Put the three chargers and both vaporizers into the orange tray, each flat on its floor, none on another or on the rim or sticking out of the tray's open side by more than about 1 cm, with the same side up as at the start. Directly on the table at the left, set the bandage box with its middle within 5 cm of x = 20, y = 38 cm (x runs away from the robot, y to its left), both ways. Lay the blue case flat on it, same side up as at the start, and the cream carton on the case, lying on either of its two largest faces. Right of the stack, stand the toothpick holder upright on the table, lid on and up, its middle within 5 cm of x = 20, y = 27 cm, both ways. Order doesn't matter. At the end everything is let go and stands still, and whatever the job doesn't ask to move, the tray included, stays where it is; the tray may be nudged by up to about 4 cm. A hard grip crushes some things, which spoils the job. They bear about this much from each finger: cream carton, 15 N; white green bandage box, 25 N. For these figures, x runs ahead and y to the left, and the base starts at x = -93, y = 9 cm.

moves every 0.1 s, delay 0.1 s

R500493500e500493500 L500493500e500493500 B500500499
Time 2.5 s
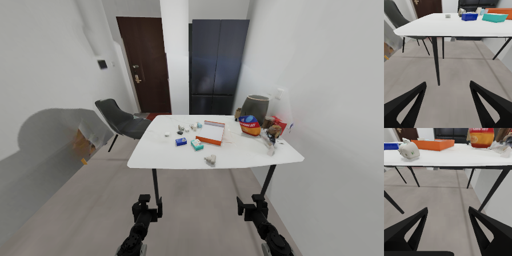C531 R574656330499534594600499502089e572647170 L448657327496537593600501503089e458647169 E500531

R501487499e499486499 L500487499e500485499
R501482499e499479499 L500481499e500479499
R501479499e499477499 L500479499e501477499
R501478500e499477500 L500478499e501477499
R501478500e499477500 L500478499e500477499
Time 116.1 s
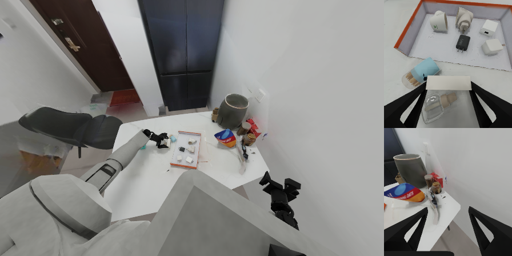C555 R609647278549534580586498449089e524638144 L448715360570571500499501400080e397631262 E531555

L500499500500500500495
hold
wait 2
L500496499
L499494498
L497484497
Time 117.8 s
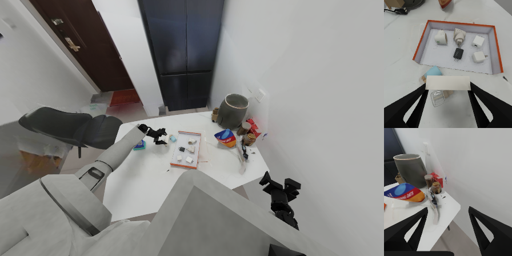C555 R609647278549534580586499449089e524638144 L448697360570571501499502400077e389626257 E531555

L499498500
L499498499
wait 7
L499496500500501501500
L497493500500502502500
L491490500501506506500
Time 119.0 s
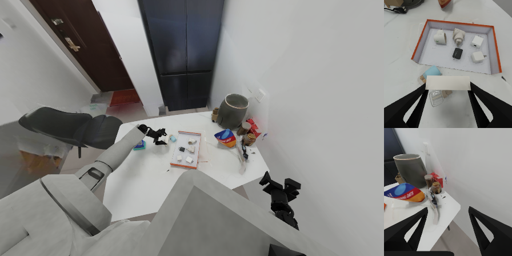C555 R609647278549534580586499449089e524638144 L448697359570571500499501400077e388625258 E531555

L485489501501509510500
L476491501502513516500
L471493501504516519500
L469496500505518520500
L468497500506518520500
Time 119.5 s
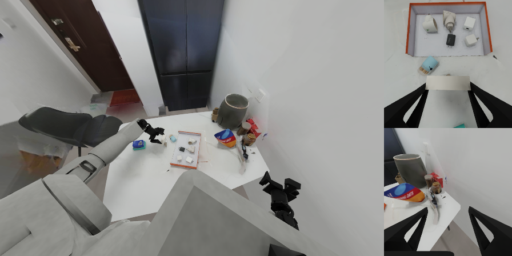C555 R610647278549534580586499449089e524638144 L436694358547588489476501403077e379616264 E531555

L469497499507519519500
L469497499508519519500
L469498499509518518500
L470498498510519518500
L469498497511519517500
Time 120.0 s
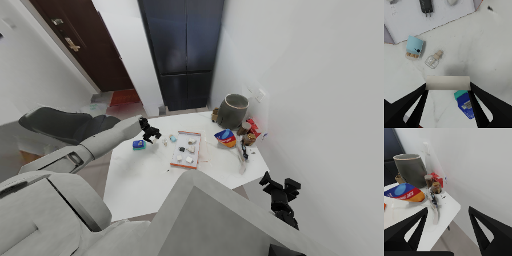C555 R610647278549534580586499449089e524638144 L422694358515599492449501414077e371604269 E531555

L469498497512519516500
L469499496513518516500
L469500495513518515500
L470499495514518514500
L469499495514518513500
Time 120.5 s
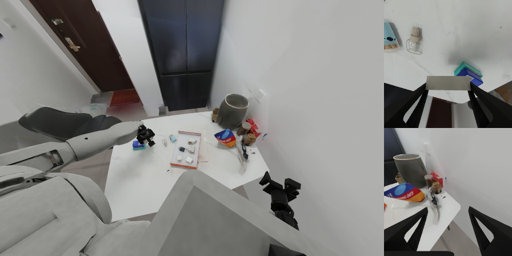C555 R610647278549534580586498449089e524638144 L408694358489598516424502435077e362591268 E531555

L469500494516519512500
L467500494518520512500
L465500493520521512500e486483470
L463500493521523512500e488490461
L465504491520521509500e492499457
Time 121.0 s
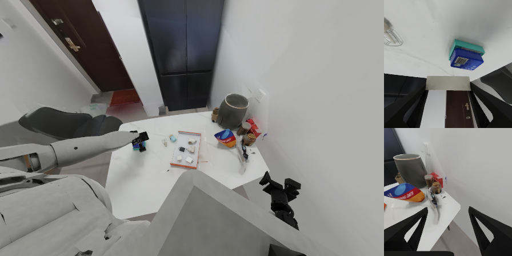C555 R610647278549534580586499449089e524638144 L395692360481585548408501461077e356581262 E531555

L467511485516516506500e496504459
L475519485509509504500
L484520493506505502500
L496515503504504500500e509521488
L501510510503501500500e511524488
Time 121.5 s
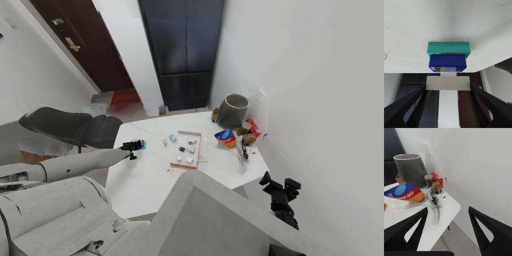C555 R610647278549534580586499449089e524638144 L382701354487571569401498483077e355585248 E531555

L503510506
L503510500
L500505501
L500502502e505508493
L502499503e504507493
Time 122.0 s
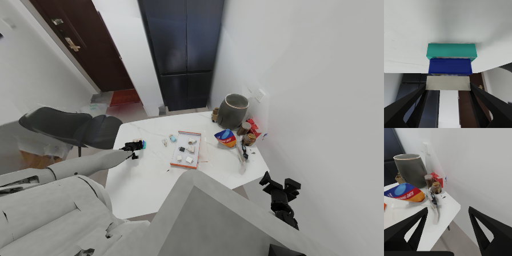C555 R610647278549534580586499449089e524638144 L384704356487571570402500482077e358591245 E531555

L502500500
hold
hold
hold
hold
L500499500500500500513
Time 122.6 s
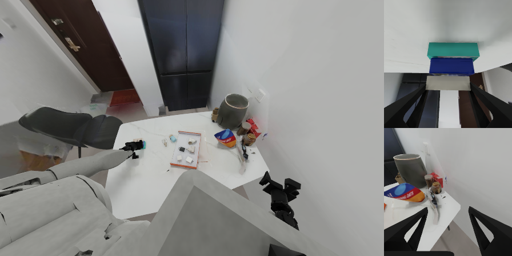C555 R610647278549534580586499449089e524638144 L384705356488570570402500482077e359593244 E531555

L500499499500500500513
L500499500500500500508
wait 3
L501496500
L501493500
L500486499
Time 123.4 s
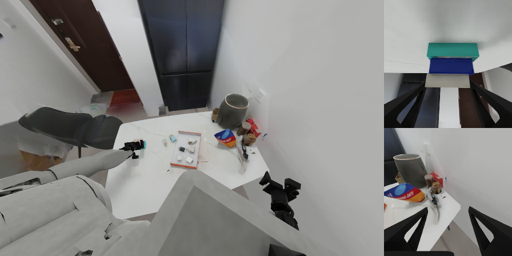C555 R610647278549534580586499449089e524638144 L384704356488570570402500482089e358593243 E531555

L500478499e497493486
L499474498e497494480
L500475495
L500484491
L499489492e505506477
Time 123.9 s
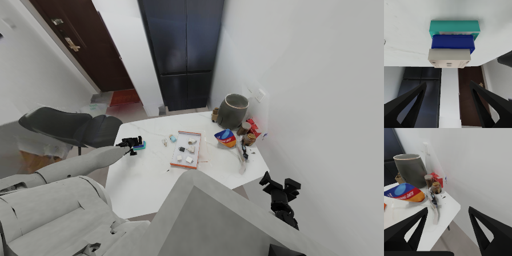C555 R610647278549534580586499449089e524638144 L384692358488570571401500483089e357591238 E531555

L499493496e507511479
L500497497
L502501496
L502498500
L501498500
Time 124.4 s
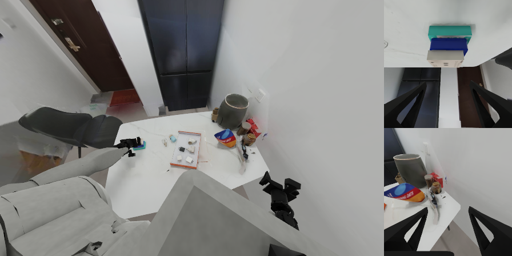C555 R610647278549534580586499449089e524638144 L383692356487571570402499482089e358592233 E531555

L501497501
L500498501
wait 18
L504498502497499499495
L507499504495498499495
L516498511489497498495e513521506
L523498517484495496495e518530513
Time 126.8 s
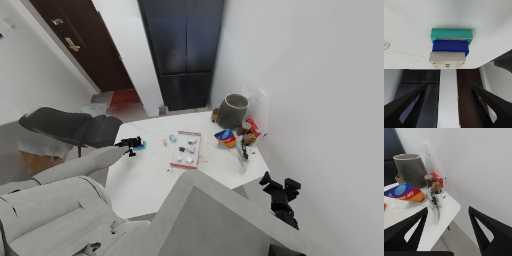C555 R610647278549534580586499449089e524638144 L385693356486577562402498481083e360595236 E531555

L533497524479492493495e523534529
L538498526475491492495
L542496530472491490495e527529560
L544496533468490489495e531526573
L550496536465489487495e535521585
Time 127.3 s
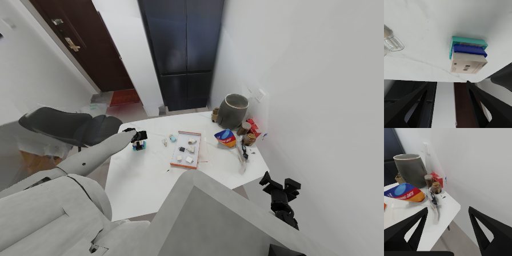C555 R610647278549534580586499449089e524638144 L396694363488593535405500468073e367606248 E531555

L556495539461488484495e541516598
L562492544458487481495e549512609
L567489548454486478495e560510619
L573487553450485475500e574508628
L579484557446484471500e590506637
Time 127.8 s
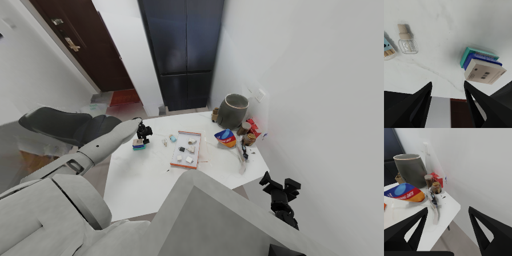C555 R610647278549534580586499449089e524638144 L406698368496600508409500458065e375611265 E531555

L586481562442483467500e609502648
L594477568439481462500e633496661
L601475573437481458500e634483673
L610471577438477455500e634471680
L604466575443480457500e618466674
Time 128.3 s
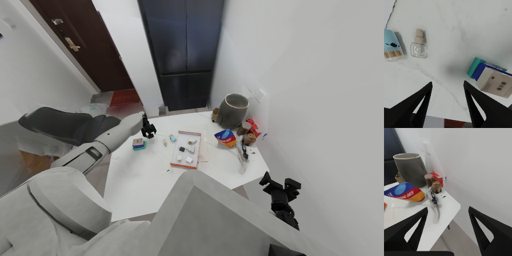C555 R609646278549534580586498449089e524640144 L414704371507599484414497448065e385616279 E531555

R500503500e504535504 L594457576446483459500e602459666
R501503500e505541505 L591452580452481460500e598457661
Re506543506 L576439584455483463500e583447654
Re506544507 L570432588461480465500e579443648
Re506544508 L556421590465481468500e567433641
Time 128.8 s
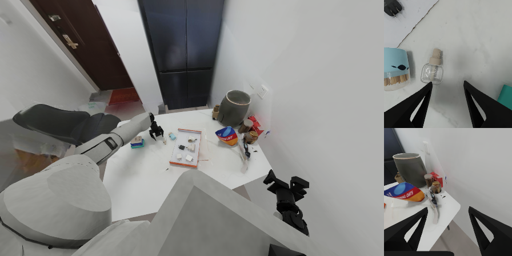C554 R611639280548535581586498450089e528642146 L430709368521590463416498446064e396617291 E531555

R499498500e507545510 L542415588466483471500e557423634
R500497499e509546511 L534417584470483474500e550425624
R499497499e510546512 L526417586474482476500e544426615
R500497499e510547514 L525419585479480478500e538427606
L500500500500500500500 B500500500
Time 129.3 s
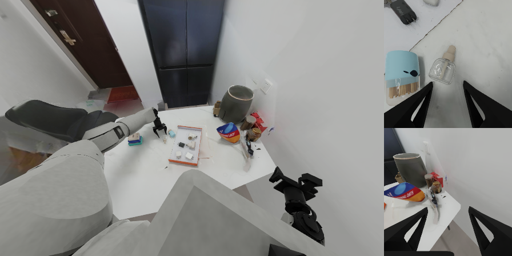C554 R614632278549534580586498448089e530648149 L442707371524581447413494451063e403615305 E531555

L500500500500500500500
R499497499 L497503497
R499496499 L496505499
R499495499 L501503500
R499498499e499489496 L502502500e510501498
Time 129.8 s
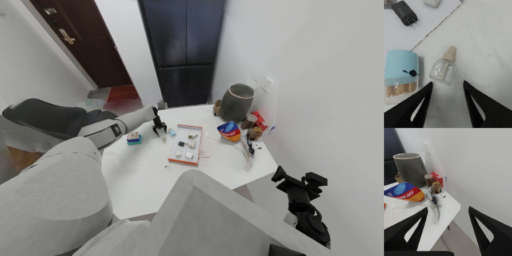C554 R613623281548534581586498449089e532643151 L440698371526581447414494449063e400607306 E531555

Re499489496 L501502499e509501498
R500499500 L501502497
L502501498
L498501498
hold
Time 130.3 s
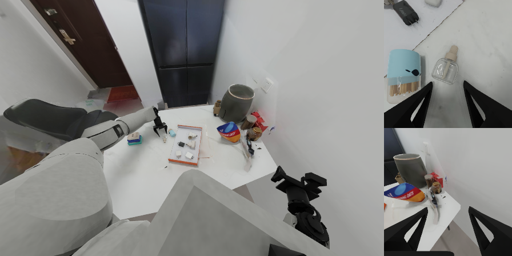C554 R608622281548534581586498449089e526641152 L435698373526581447414495450063e396607307 E531555

hold
L499498500
L499495502
L498485505
L497476506501501500500e485476509
L498473504505503502500e474468507
L495469507510506505500
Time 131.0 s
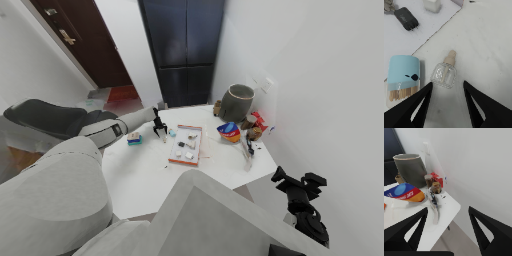C554 R608623281548534581586498449089e526641152 L435696370525580446413493451063e394604307 E531555

L500475505514508504500
L503487496515510505500
L500497487515512506500
L503498485515512505500
L503494488515511504500
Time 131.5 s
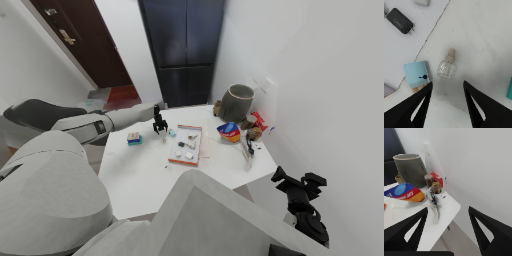C554 R608623281548534581586498449089e526641152 L437689371511593466407498464063e381592305 E531555

L501493492513509504500
L498493495509506503500
L501493496509506502500e490482499
L502494496510506502500
L502492496510507502500
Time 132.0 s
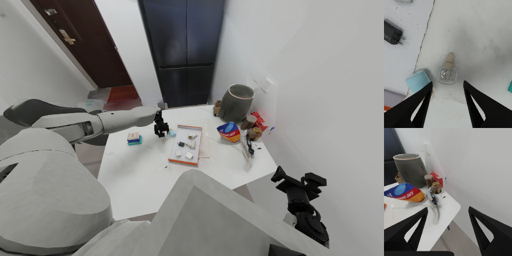C554 R608623281548534581586498449089e526641152 L439689367502599484403499476063e374586302 E531555

L502492499509505500500
L501494498507504500500
L499496499503502501500
L499497500
L500496502
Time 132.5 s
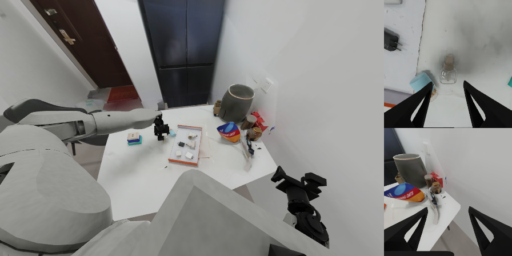C554 R608623281548534581586498449089e526641152 L440687366500600495401500483063e371581301 E531555

L500496502
L501496502
L501496502
L500497501
L500498501
L500498501
L500498501
L500498500
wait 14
L500501501
L499504501500501500500
L499506501500502500500
L499507501
L500506501
L500506501
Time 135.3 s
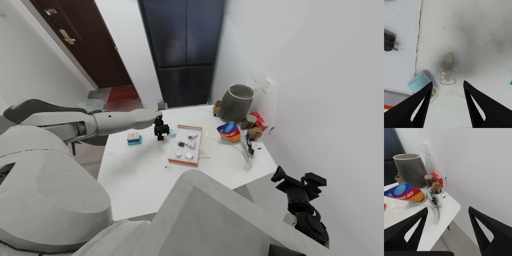C554 R608623281548534581586498449089e526641152 L439689366500600496401500485063e372582301 E531555

L500507500500501500500
L500506500
L500506499
L500507500
L500506499
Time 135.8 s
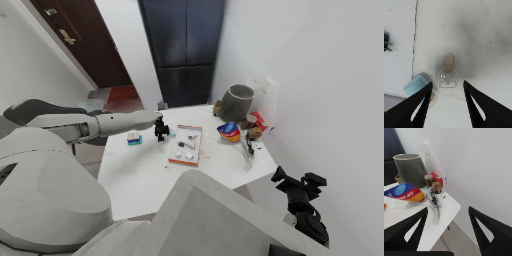C554 R608623281548534581586498449089e526641152 L439692367500600496401500485063e373585301 E531555

L501507499
L501507499
L500507499
L500506499
L500506499
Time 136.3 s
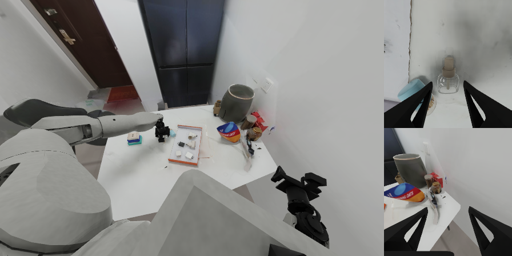C554 R608623281548534581586498449089e526641152 L439696366500600496401500485063e374587300 E531555

L500504499
L501502499
hold
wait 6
L498500500500500500495
L498501500500500500495
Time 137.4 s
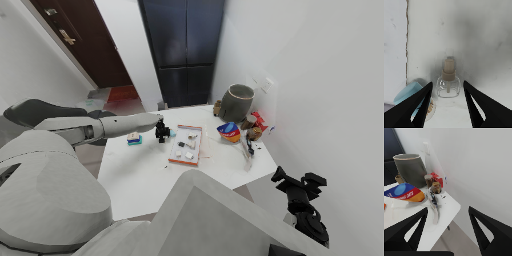C554 R608623281548534581586498449089e526641152 L439697366500600496401500485063e374588300 E531555

L498501499500500500494
L499500499500500500494
L499499499500500500494
L499499499500500500494
L499499499500500500494
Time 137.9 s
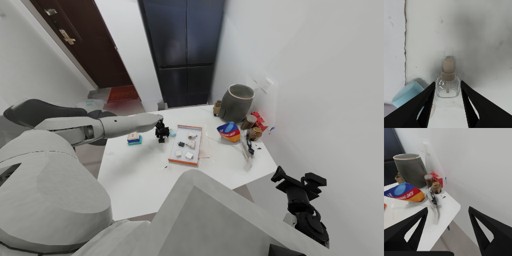C554 R608623281548534581586498449089e526641152 L439698367501600496401500485050e374588300 E531555

L500499500500500500494
L500498500500500500494
L500498500500500500495
L500498500500500500495
L499497500500499500507
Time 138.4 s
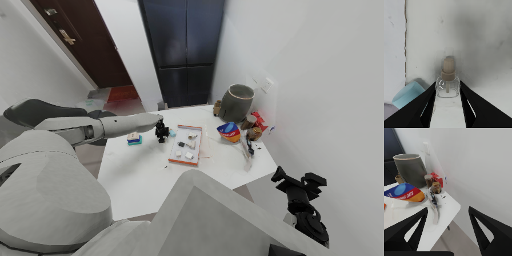C554 R608623281548534581586498449089e526641152 L439698367501600496401500485046e374588300 E531555

L499496501
L496497504500494500500
L494498505500491500500
L494498505500492500500
L493498505500493501500
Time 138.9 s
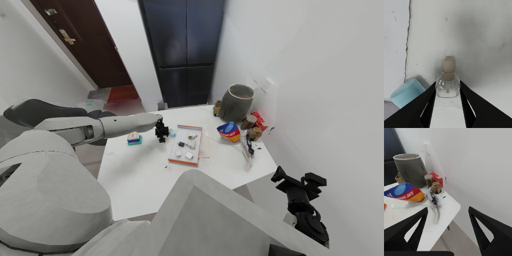C554 R608623281548534581586498449089e526641152 L438698368502600496403501477046e374588300 E531555

L493499505500492501500
L494499506500492500500
L496499504500494500500
L497499502500497500500
L498500502500498500500
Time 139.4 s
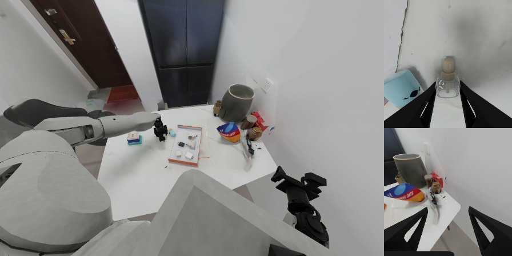C554 R608623281548534581586498449089e526641152 L436698370501600496405500468046e374588300 E531555

L498500501500498500514
L498500501500498500514
L500499500499499500509
hold
hold
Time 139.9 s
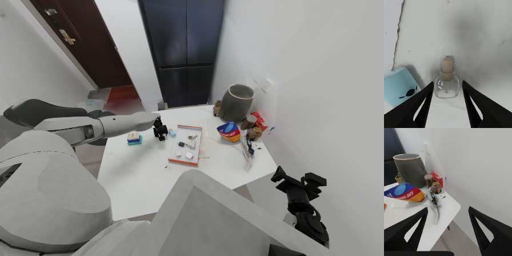C554 R608623281548534581586498449089e526641152 L435698370501600496406499466059e374588300 E531555

hold
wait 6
L500496500
L500493500
L500480500
L500470500
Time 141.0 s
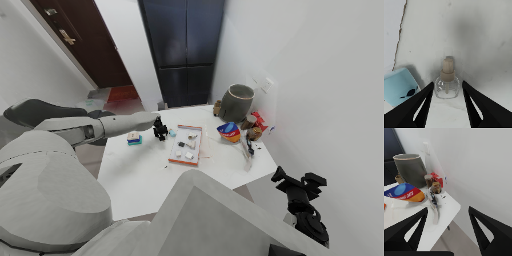C554 R608623281548534581586498449089e526641152 L435697370501600495406500465059e374588300 E531555

L501463505499499499507
L500464506496498499507
L506477507490497496500
L511487511486495494500
L517496513485493492500
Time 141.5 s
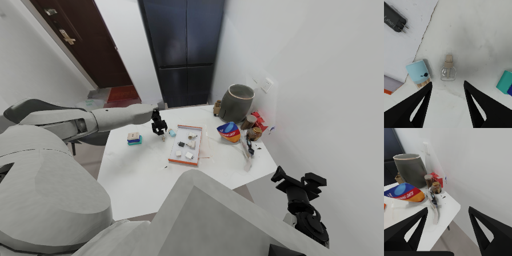C554 R608623281548534581586498449089e526641152 L436683371505599484407499462065e373582303 E531555

L519498512484493491500
L519498512484493491500
L519498514484493491500
L518497514485493490500
L517498512487494491500
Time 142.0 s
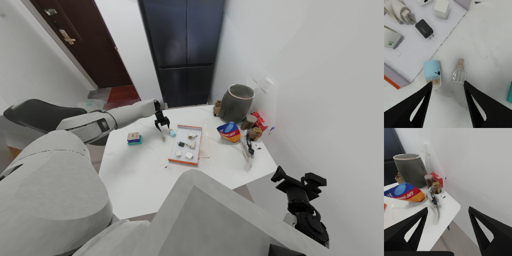C554 R608623281548534581586498449089e526641152 L443682376523587457413499451065e386595308 E531555

L512499508491496494500
L511498507493496495500
L509498506493497495500e515497513
L508498507493497495500e515494515
L506494510494497495500
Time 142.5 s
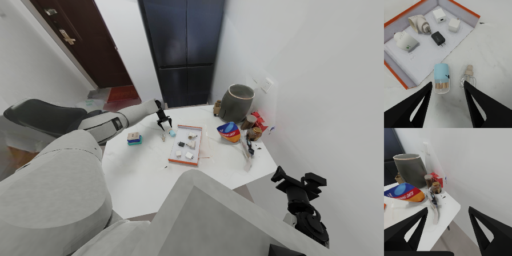C554 R608623281548534581586498449089e526641152 L448684377536574443416499445065e397600314 E531555

L506492511497497497500
L506496507497498497500
L505498503495498497500e511496509
L505500502497498498500e507495507
L501496504
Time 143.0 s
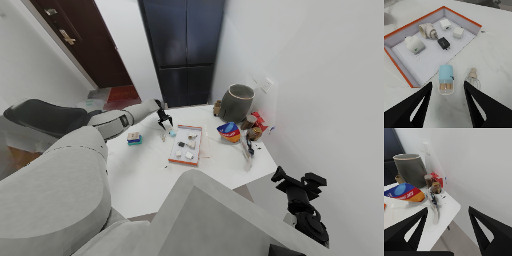C554 R608623281548534581586498449089e526641152 L450683380543568440419499442065e403600317 E531555

L501493506
L499496503
L499498501
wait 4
L500498500
L501498500
hold
hold
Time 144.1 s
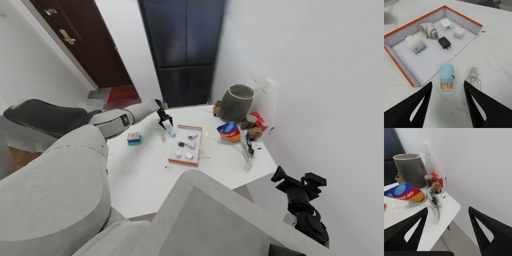C554 R608623281548534581586498449089e526641152 L450682381543568440419500442065e403599318 E531555

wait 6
L501501499
L502504499
L502505498
L503506498500499499500e499494503
L502506498e499493504
L500502501
L502500503
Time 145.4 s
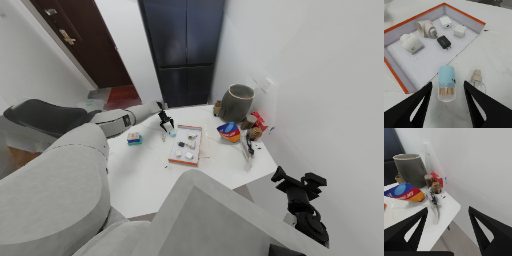C554 R608623281548534581586498449089e526641152 L452686379543568440419500442065e404599319 E531555

L501502501501499500500
L501505498
L501506497
L501505497e500495503
L501507497e501495503
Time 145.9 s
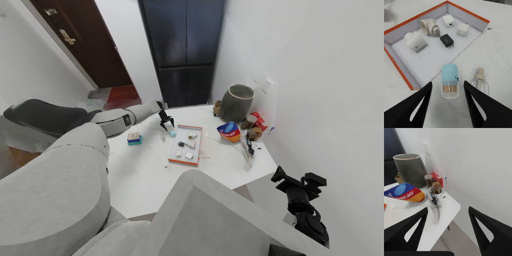C554 R608623281548534581586498449089e526641152 L453688379544568442420501441065e405599319 E531555

L500505499
L503500504
L503503500
L500505498
L502505498
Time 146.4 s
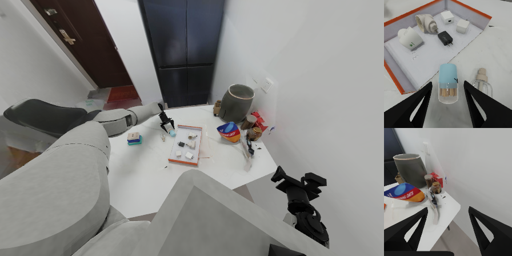C554 R608623281548534581586498449089e526641152 L453691379544568442420501441065e406599320 E531555

L502506497
L501507497
L501506497e501497502
L501506497e502497502
L500504500
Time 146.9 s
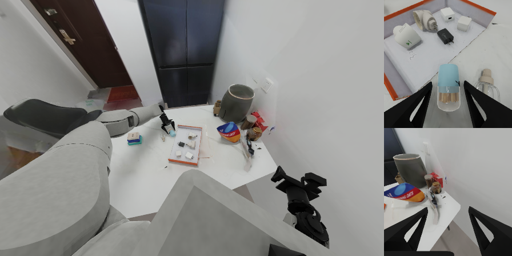C554 R608623281548534581586498449089e526641152 L453695377543568441419500441065e407600320 E531555

L502499504
L501499501
hold
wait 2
L500499500500499500494
L500499500500499500494
